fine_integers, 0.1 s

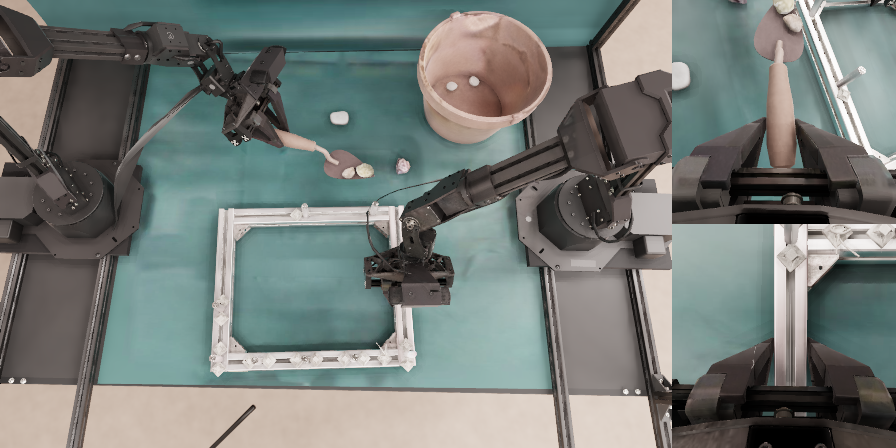R -166 -138 22, -52 -2 -85, -4 100 0, 30. L 126 94 100, -37 -63 -68, -93 27 25, 26. Camera -302 -6 895, 31 -1 -95, 2 -100 1
-16583,-13807,2237,545,-25909,137,2999,12634,9444,10005,15037,-18044,3450,2622

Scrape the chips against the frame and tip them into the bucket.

-16608,-13796,2236,565,-25893,144,0,13723,8007,14254,15122,-17989,3840,1582
